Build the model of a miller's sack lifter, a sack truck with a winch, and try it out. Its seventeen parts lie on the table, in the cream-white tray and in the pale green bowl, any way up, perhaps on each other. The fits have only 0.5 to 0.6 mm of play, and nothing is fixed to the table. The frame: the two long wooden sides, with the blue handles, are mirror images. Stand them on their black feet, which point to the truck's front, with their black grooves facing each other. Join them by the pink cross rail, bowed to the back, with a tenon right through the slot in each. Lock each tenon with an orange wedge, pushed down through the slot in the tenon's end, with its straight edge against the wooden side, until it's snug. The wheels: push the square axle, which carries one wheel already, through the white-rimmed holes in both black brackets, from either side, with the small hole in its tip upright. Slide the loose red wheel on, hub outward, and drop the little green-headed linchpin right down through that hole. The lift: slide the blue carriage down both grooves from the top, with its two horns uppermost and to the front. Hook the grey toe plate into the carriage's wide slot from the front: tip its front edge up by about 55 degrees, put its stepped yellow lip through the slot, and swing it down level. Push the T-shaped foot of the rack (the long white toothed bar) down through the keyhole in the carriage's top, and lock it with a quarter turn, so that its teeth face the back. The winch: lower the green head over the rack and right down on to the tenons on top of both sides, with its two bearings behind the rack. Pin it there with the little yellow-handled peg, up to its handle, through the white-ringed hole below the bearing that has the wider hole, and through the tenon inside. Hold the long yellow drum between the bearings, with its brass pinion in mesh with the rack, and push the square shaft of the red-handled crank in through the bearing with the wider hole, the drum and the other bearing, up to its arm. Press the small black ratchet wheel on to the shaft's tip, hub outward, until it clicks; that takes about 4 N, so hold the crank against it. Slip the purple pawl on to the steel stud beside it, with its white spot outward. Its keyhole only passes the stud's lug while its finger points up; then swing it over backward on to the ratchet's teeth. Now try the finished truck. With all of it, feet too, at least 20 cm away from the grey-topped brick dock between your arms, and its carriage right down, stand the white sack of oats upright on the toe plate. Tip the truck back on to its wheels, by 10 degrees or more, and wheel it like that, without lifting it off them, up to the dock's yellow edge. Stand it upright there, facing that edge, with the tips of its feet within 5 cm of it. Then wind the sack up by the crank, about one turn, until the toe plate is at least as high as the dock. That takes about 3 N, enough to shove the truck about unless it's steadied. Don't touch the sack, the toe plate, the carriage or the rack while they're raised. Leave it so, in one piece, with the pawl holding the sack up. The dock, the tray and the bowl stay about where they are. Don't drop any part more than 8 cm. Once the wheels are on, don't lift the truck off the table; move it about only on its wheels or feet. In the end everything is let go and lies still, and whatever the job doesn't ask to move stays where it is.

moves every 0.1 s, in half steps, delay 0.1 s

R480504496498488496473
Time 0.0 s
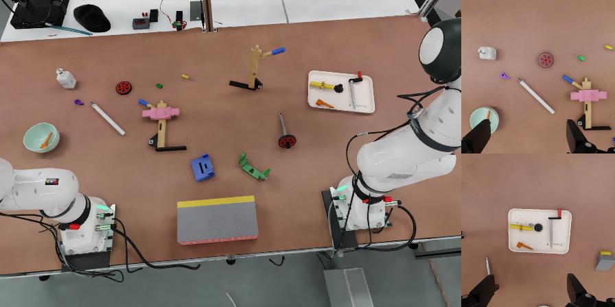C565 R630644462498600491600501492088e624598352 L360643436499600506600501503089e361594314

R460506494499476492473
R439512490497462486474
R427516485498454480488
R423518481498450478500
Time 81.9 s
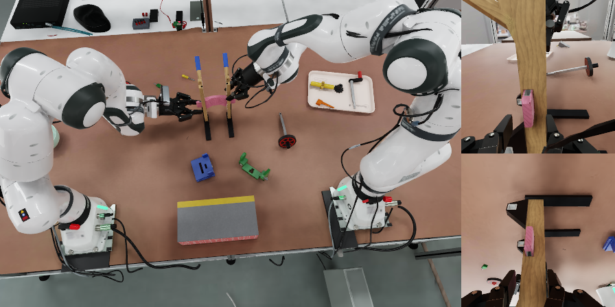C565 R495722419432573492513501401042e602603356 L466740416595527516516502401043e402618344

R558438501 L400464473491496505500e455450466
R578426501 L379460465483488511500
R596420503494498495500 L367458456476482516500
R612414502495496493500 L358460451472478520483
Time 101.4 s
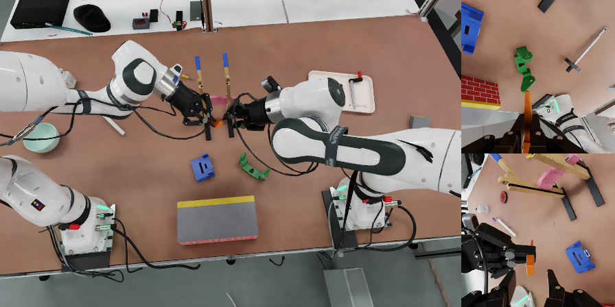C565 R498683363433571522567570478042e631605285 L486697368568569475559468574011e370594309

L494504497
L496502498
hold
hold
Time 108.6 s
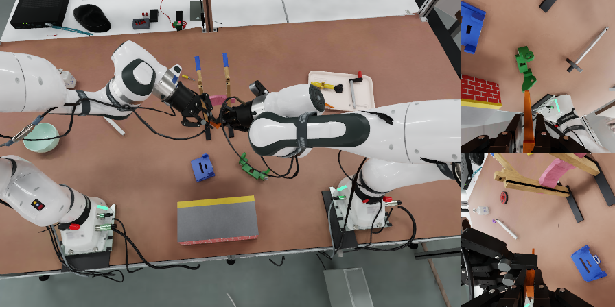C565 R489691367432570524566572478012e618598301 L485697368568569475559469574020e370594308

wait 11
L486488505
L473474510
L459460512
L449448511
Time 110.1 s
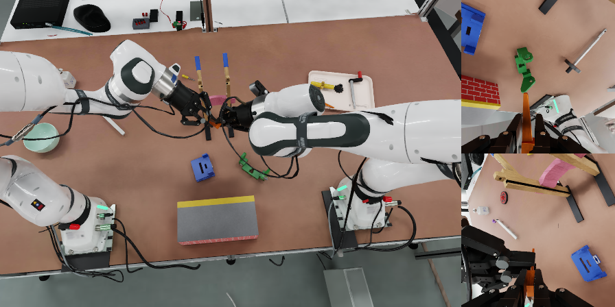C565 R489691367432570524566572478012e618598301 L484697370568569475559469575020e369594308

L443442509
L441440509
L452456502
L464474495
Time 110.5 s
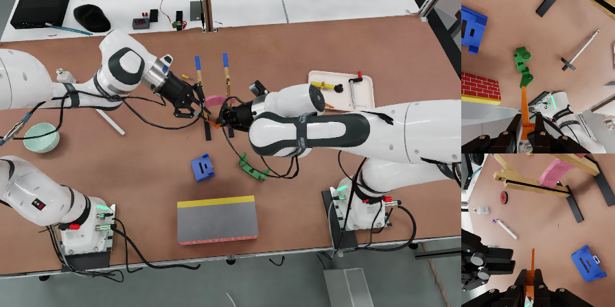C565 R489691367432570524566572478012e618598301 L479690373569568475558468575020e366594305

L473488490
L477498488501502506500
L477498488501502506500
L479498488
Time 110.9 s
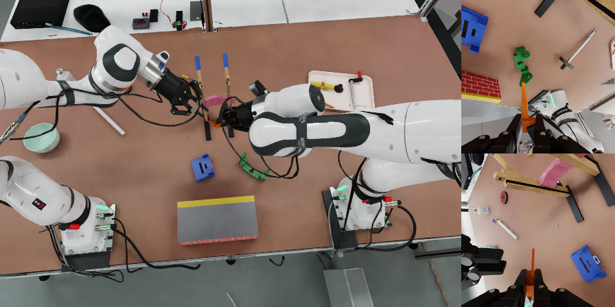C565 R489691367432570524566572478012e618598301 L478688373569568475558468574020e365594304

L481494490
L485494493
L490496495
L498500496
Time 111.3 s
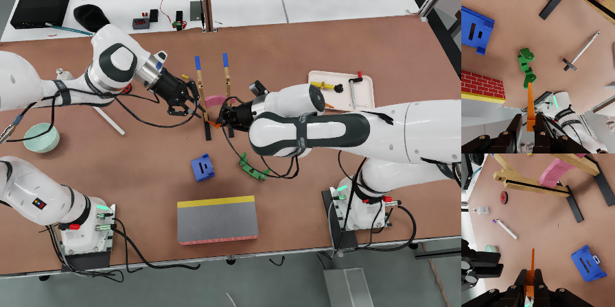C565 R489691367432570524566572478012e618598301 L475687372568569475559468574020e363593302

hold
L504502500
L504502504
L504502504
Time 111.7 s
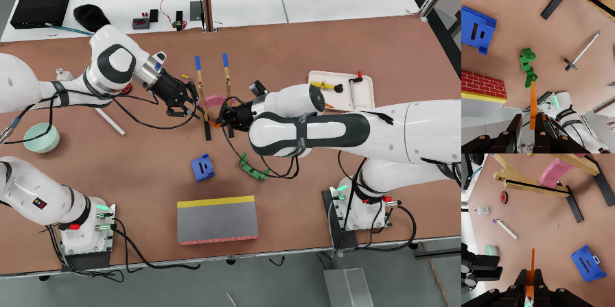C565 R489691367432570524566572478012e618598301 L475687371567570475560469574020e363593301

L504502504
L504502504
L504502504
L504502504
L504502504
L504502504
L504502504
L504502504
L504502504
L504502504
L504500504
L504500502
L504498502
L504498502
hold
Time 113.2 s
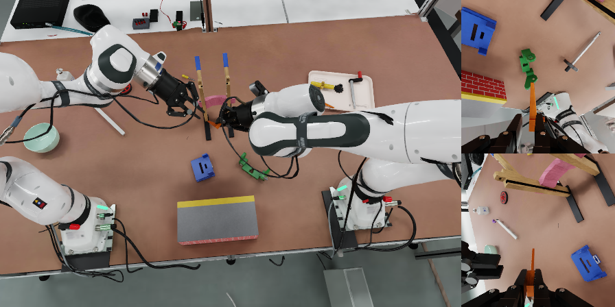C565 R489691367432570524566572478012e618598301 L475687372567570475559469574020e363593301

hold
hold
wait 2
R523492514490504503490 L480502502
R548486528480510504490 L459506508
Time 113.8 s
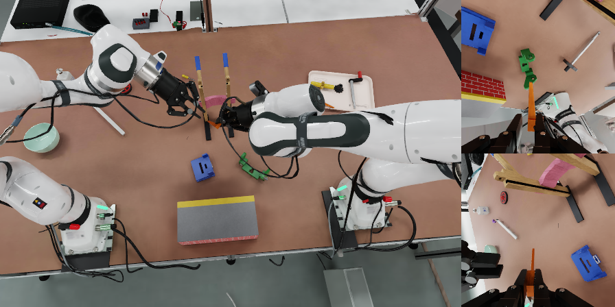C565 R489691367432570523566572477012e619598301 L475687372567570475559469574020e363593302

R580476553467516507490 L424510515
R604470570463520507490 L392516518
R618470577459522504490 L368516514
R623476579460522502490 L359512509
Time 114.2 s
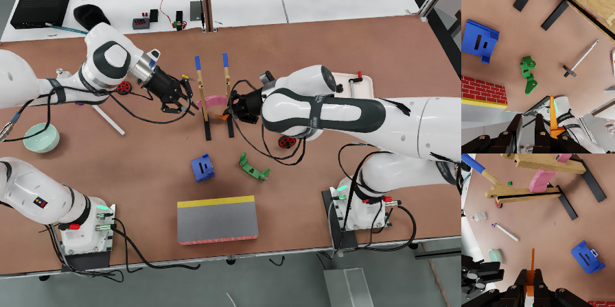C565 R497687374431570516561569460012e624600297 L467690377567570476559469575020e362593302

R619486585458524498490 L365506500
R614492591458526496490 L378502493
R605502602457526492490 L401500487
R599508607457528492490 L419498485
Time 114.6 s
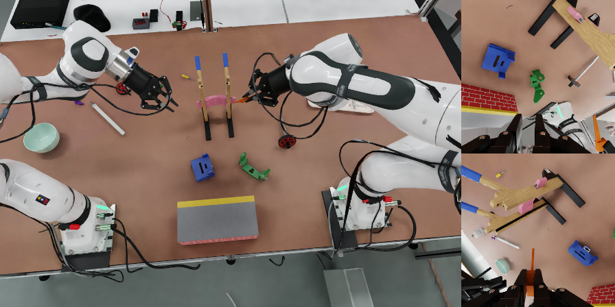C565 R514682387431572509553559439012e628602292 L449692382567570476559469575020e359593300

R584516618457528490490 L448496479
R567522626457528488490 L468494475
R534544634457528486490 L480494474
R505564641455528484490 L482494472
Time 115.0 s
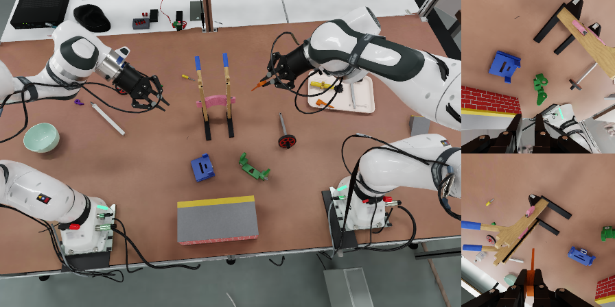C565 R528681402434575505543543421012e624600296 L443693383567570476559469575020e358594299

R464590627455528482490 L482492472
R432608612455530482490 L484492476
R404616584460530480490 L487492485
R388616562462532479490 L493496491
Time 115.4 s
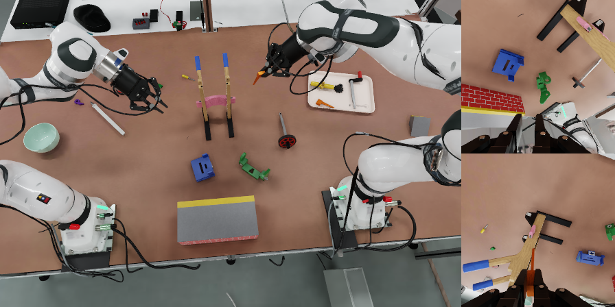C565 R526689416440580499531522407012e617595315 L442692380567570475560469574020e357594296

R386606540468530479490
R391596528472528479490
R409584524481518486490 L501502506
R424578521491510493490 L503502506
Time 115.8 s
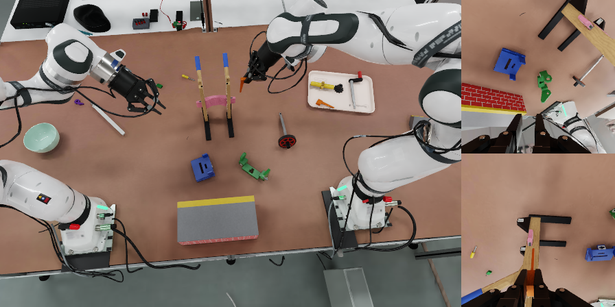C565 R512701419449586494517503401012e610595335 L441692379568570476559468574020e356594294

R450562522 L503502506
R468550519 L503502506
R480538518 L503502506
R486532519 L503502506
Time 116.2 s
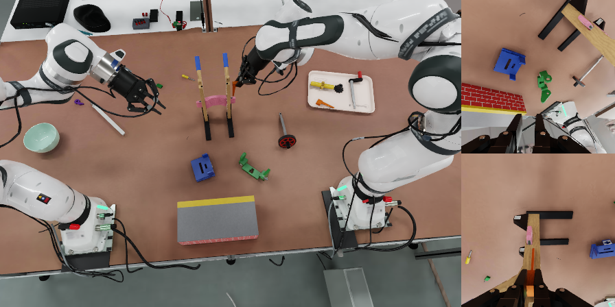C565 R505706419450586492514499401012e608597342 L441692379568570476559468574020e356594294

R486530517 L503502506
R488532517 L503502506
R487530513 L503502506
R489528509 L503502506
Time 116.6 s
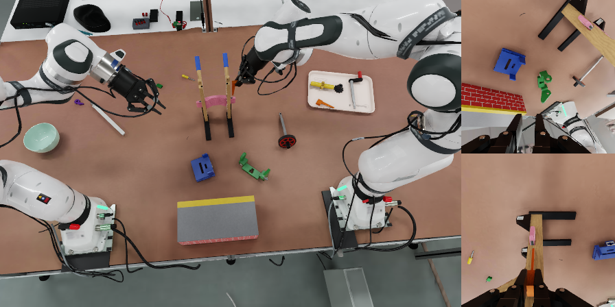C565 R505707420451587494514501401012e608597344 L441692379568570476559468574020e356594294

R493520505 L504502504
R498510504 L502500502
hold
R504494500
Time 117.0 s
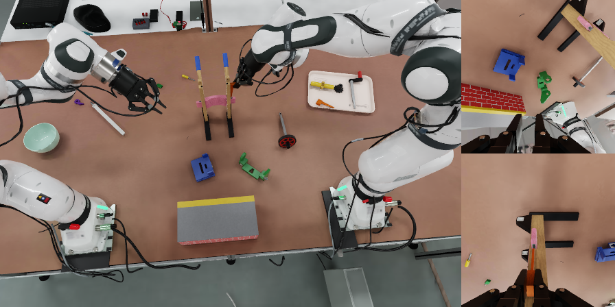C565 R503711421451587493514499401012e606599348 L441692380567570475559469574020e356594295

R506492499
R506494497
R507496495
R507496495
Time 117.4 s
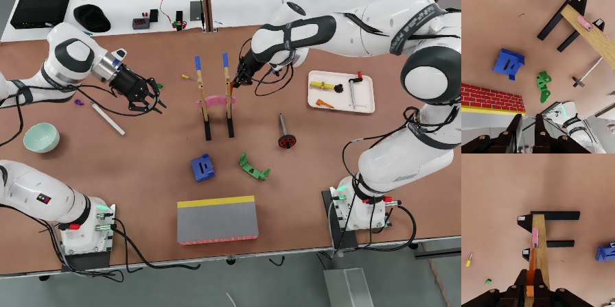C565 R503710422451587493514500401012e606599348 L441692380567570475559468574020e356594295

R507496495
R507496495
R507496495
R507496495
R507496495
R509500495
R507502495
R507502495
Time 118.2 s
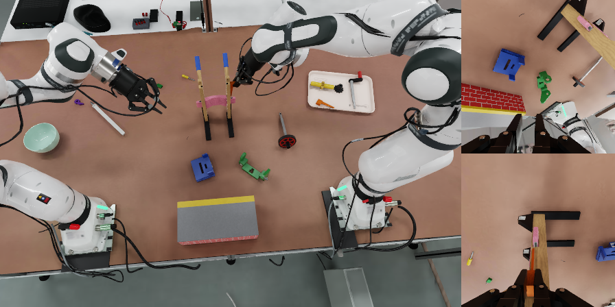C565 R503710422451587493514500401012e607598348 L441692380567570475560469574020e356594295

R502502496
hold
hold
hold
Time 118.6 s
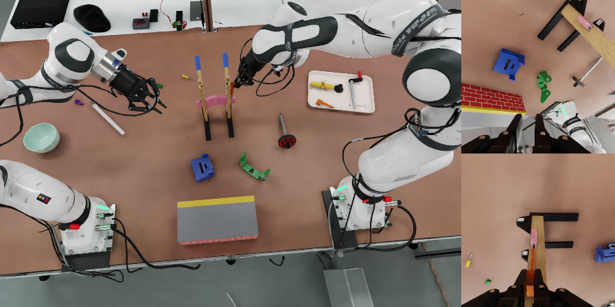C565 R504710421451587493514500401012e607598347 L441692380567570475560469574020e356594295

hold
R498502502
R498506500
R498508500
R496512500
R496510502
R494508501
R494508503
R494506503
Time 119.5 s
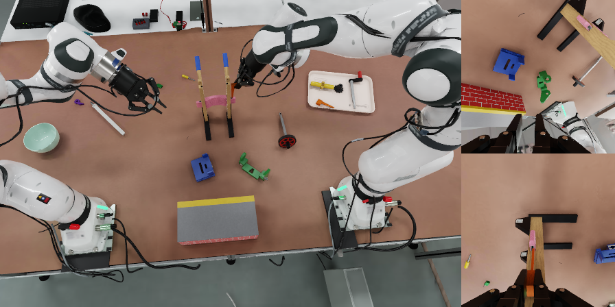C565 R504711420452587493514500401012e607598347 L441692380568569475560468574020e356594295

R494506503
R494506503
R494506503
R494506503
R493506505
R493506505
R494504503
R494502503
R494500501
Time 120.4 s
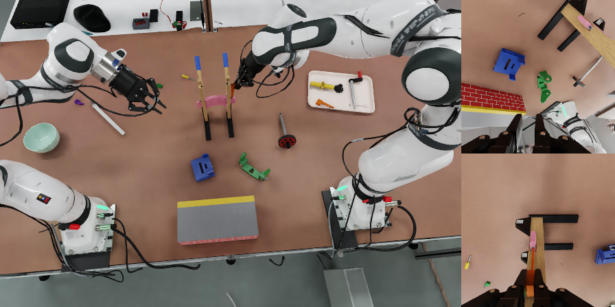C565 R504712421451587493514500401012e606598348 L441692380568569475560468574020e356594295

R496496502
R496496502
R496496502
R496496502
R496496502
hold
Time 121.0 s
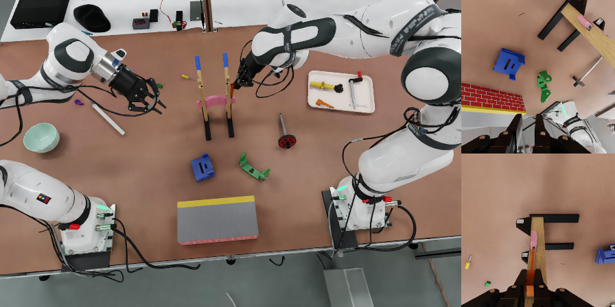C565 R504712421451587493514500401012e606599348 L441692379568570475560468574020e356594295

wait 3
R500502498
R500504498
R500504496
R500504496
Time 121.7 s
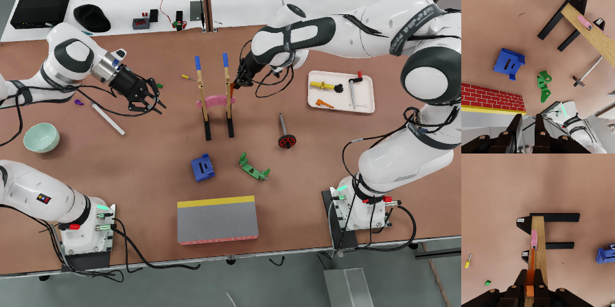C565 R503712421451587493514500401012e606599348 L441692379568570475560468574020e356594295

R500506498
R500506498
R500506498
R500506498
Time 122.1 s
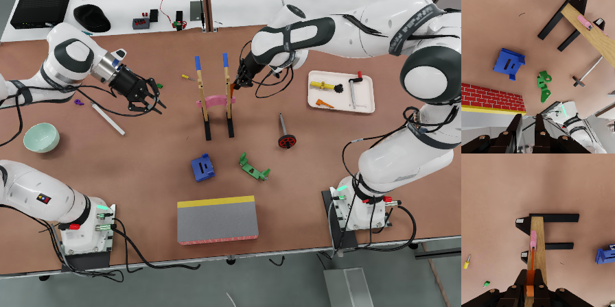C565 R503712421451587493514499401012e606599349 L441692379568570475560468574020e356594295

R500504498
R500504498
R500504498
hold
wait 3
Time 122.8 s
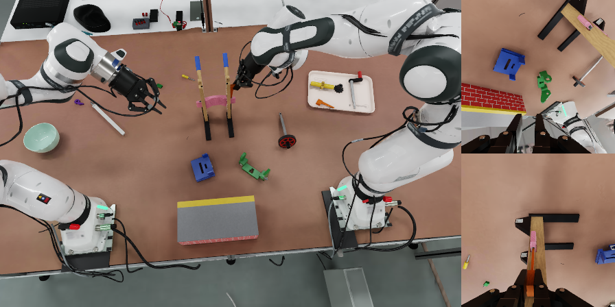C565 R503713421451587492514499401012e606599349 L441692379568570475560468574020e356594295

hold
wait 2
R502506498
R502512500500498500490
R502510500
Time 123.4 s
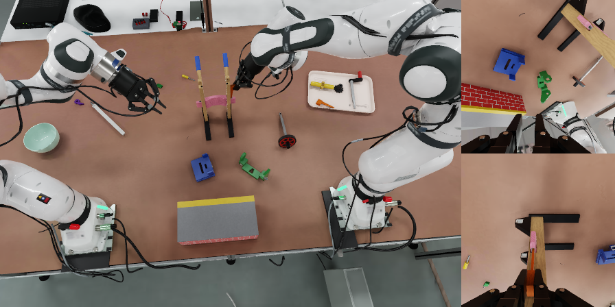C565 R503713421451587493514500401012e606599349 L441692379568570475560468574020e356594295

R500514500
R500518500
R500518500
R500520500
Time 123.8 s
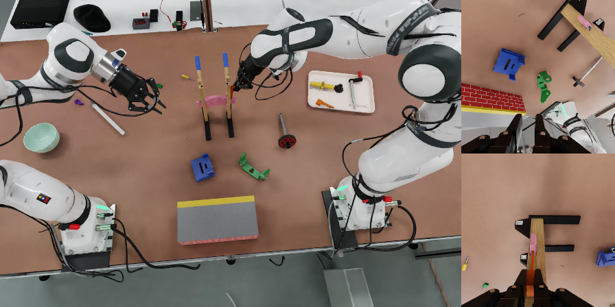C565 R503715421451587493515500401012e606599350 L441692380568570475560468574020e356594295

R498520500
R498516500
R496518500
R498518500
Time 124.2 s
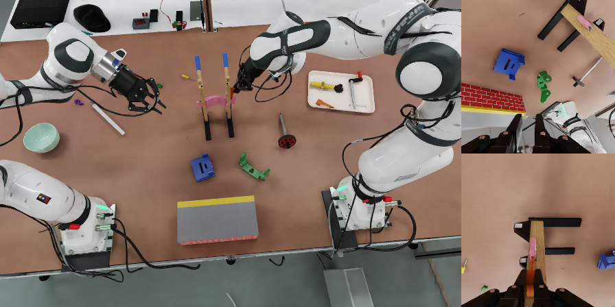C565 R503718421451587492515500401012e605600352 L441692380567570475560468574020e356594295

R498516500
R498518500
R498518500
R498516500
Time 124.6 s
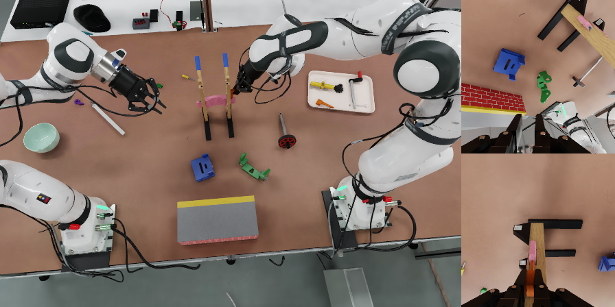C565 R503721421451587492515500401012e605601354 L441692380567570475559468574020e356594295

R498516500
R498516500
R498516500
R498516500
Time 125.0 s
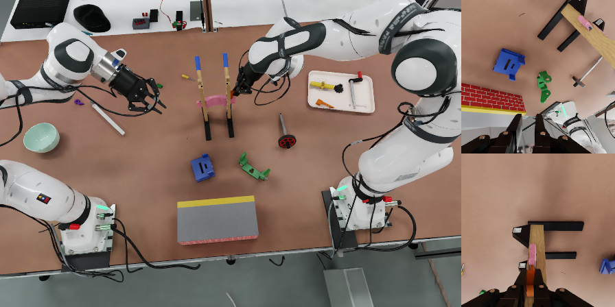C565 R503723421451587492515500401012e604602355 L441692380567570475559468574020e356594295

R498518500
R498522498
R498528498
R498532498
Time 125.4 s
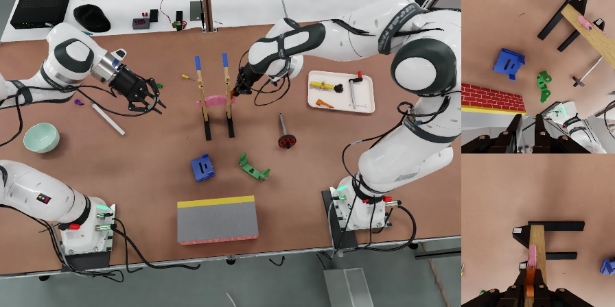C565 R503723421451587493515500401012e604602355 L441692380567570475559468574020e356594295

R500500500
hold
hold
hold
R500500500500500500514
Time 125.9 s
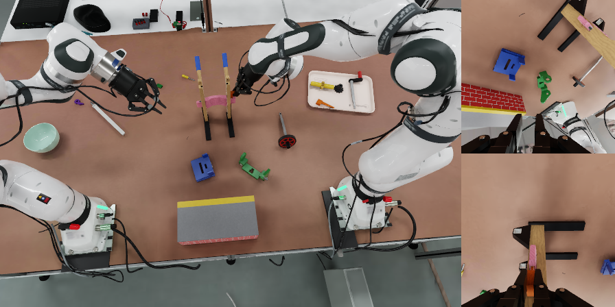C565 R503723421451587493515500401012e604602355 L441692380567570475559468574020e356594295

R500500500500500500508
R500500500500500500508
hold
hold
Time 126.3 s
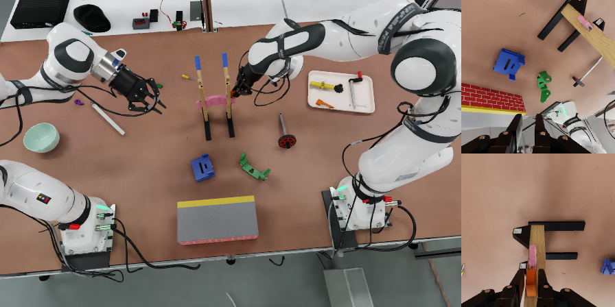C565 R503723421451587493515500401020e604602355 L441692380567570475559468574020e356594295

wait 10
R508486501
R516474501
R526456502
R536438505
R546424506500492500500
R554416505500484500500
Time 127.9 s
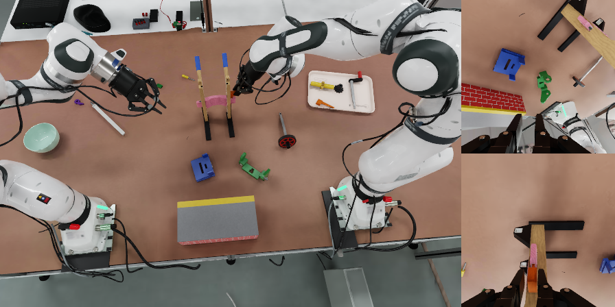C565 R504721422450587493515500401020e605601354 L441692380567570475559468574020e356594295

R566422506500470500505
R576432509500458500505
R583448513502452500505
R589464518502448498500
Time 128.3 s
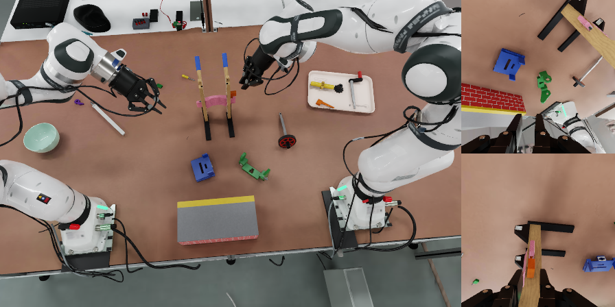C565 R512711422451586484530500405025e608598349 L441692380567570475559468574020e356594295

R593480518502446496500
R595488519503446494500
R591496520500446496500
R588504522500446496500
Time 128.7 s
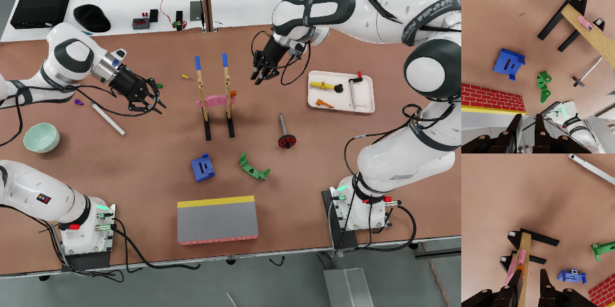C565 R524708424457586473554501416025e611598350 L441692380567570475559468574020e356594295

R586512526500444496500
R586518528498444496500
R584520528498444496500
R584522530498444496500
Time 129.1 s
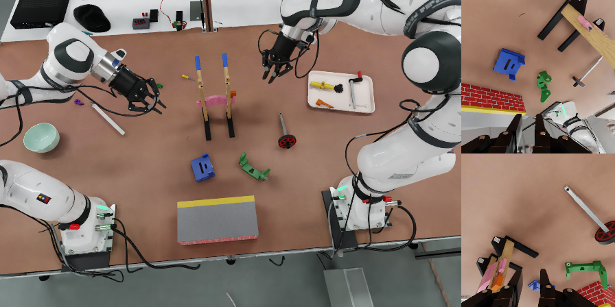C565 R536709426466586463576502435025e612600355 L441692380567570475559468574020e356594295

R586522530498444496500
R586524530498446496500
R588524528498446496500
R588524528498446496500
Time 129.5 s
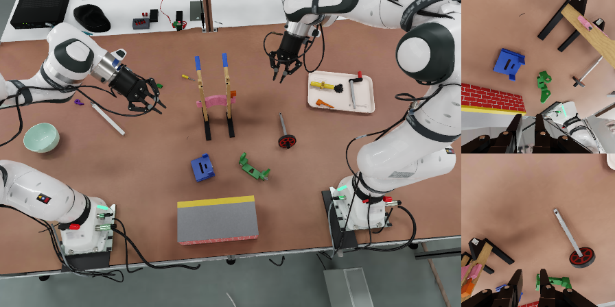C565 R547713429477587455591502458025e613603362 L441692380567570475559468574020e356594295

R588526528498444496500
R588526528498444496500
R588528526499446494500
R588528526499446494500
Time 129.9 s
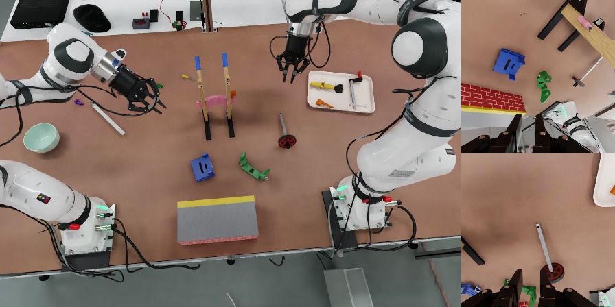C565 R558718431491587451599503486025e614606368 L441692380567570475559468574020e356594295

R590530526499446494500
R590530526498446496500
R590530524498446496500
R590532524499446494500
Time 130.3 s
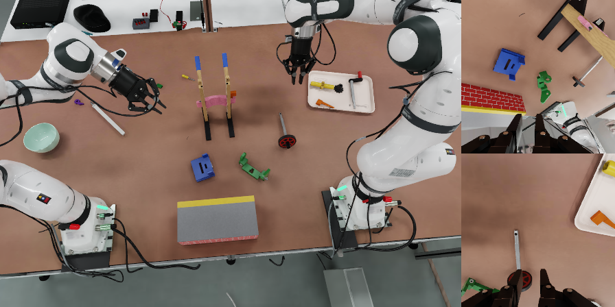C565 R569723434504587451599502513025e614608372 L441692380567570475559468574020e356594295

R590532522499446494500
R588534522499446494500
R589536520501446494500
R589540518501446494500
